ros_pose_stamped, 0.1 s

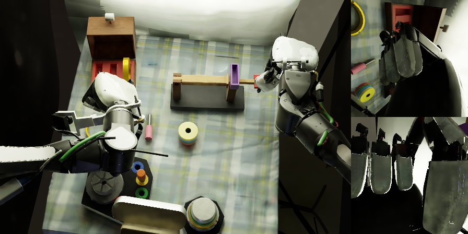R 557 -200 110, 33 66 -67, -89 45 0, 0, tips 43 83 63, 45 58 67, 27 75 4, 41 71 -10, 53 70 -27. L 435 143 77, -2 21 -98, 100 7 0, 77, tips 14 -123 84, 15 -21 86, 19 -74 17, 37 -73 8, 51 -74 -6. Camera 11 -50 1016, 43 4 -90, 8 -100 0
right_pose: {position: {x: 0.5574, y: -0.1995, z: 0.1098}, orientation: {x: -0.481, y: 0.777, z: 0.212, w: 0.345}}
right_gripper: {position: 0.0000}
right_thumb: {thumb_x: 0.0426, thumb_y: 0.0834, thumb_z: 0.0626}
right_index: {index_x: 0.0452, index_y: 0.0580, index_z: 0.0672}
right_middle: {middle_x: 0.0268, middle_y: 0.0747, middle_z: 0.0042}
right_ring: {ring_x: 0.0414, ring_y: 0.0712, ring_z: -0.0103}
right_little: {little_x: 0.0527, little_y: 0.0695, little_z: -0.0268}
left_pose: {position: {x: 0.4348, y: 0.1432, z: 0.0768}, orientation: {x: -0.677, y: -0.728, z: -0.070, w: 0.078}}
left_gripper: {position: 0.0769}
left_thumb: {thumb_x: 0.0138, thumb_y: -0.1234, thumb_z: 0.0835}
left_index: {index_x: 0.0148, index_y: -0.0211, index_z: 0.0862}
left_middle: {middle_x: 0.0192, middle_y: -0.0736, middle_z: 0.0173}
left_ring: {ring_x: 0.0368, ring_y: -0.0734, ring_z: 0.0081}
left_little: {little_x: 0.0512, little_y: -0.0745, little_z: -0.0061}

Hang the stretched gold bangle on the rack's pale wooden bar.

right_pose: {position: {x: 0.5575, y: -0.1996, z: 0.1097}, orientation: {x: -0.481, y: 0.777, z: 0.213, w: 0.345}}
right_thumb: {thumb_x: 0.0429, thumb_y: 0.0841, thumb_z: 0.0626}
right_index: {index_x: 0.0451, index_y: 0.0586, index_z: 0.0669}
left_pose: {position: {x: 0.4416, y: 0.1507, z: 0.0686}, orientation: {x: -0.665, y: -0.736, z: -0.087, w: 0.093}}
left_gripper: {position: 0.0820}
left_thumb: {thumb_x: 0.0140, thumb_y: -0.1227, thumb_z: 0.0836}
left_index: {index_x: 0.0149, index_y: -0.0216, index_z: 0.0862}
